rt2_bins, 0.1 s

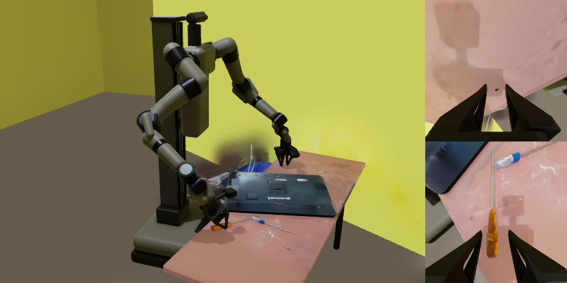R 293 -439 29, 30 34 -89, 76 -65 1, 49. L 433 244 16, 0 -1 -100, -78 -63 0, 36. Base. Camera 670 -1720 851, -29 89 -34, 95 31 0

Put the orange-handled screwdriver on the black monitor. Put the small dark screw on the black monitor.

0 126 128 127 128 129 127 114 128 128 128 128 127 129 153 128 128 128
